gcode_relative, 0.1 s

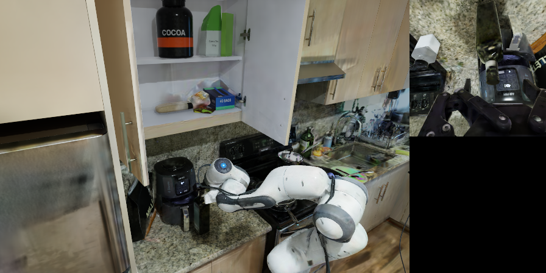R 470 151 331, 63 -10 -77, 16 99 0, 87. Camera -436 609 1047, 83 -41 -38, -45 -89 0

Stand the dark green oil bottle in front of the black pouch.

G4 P0
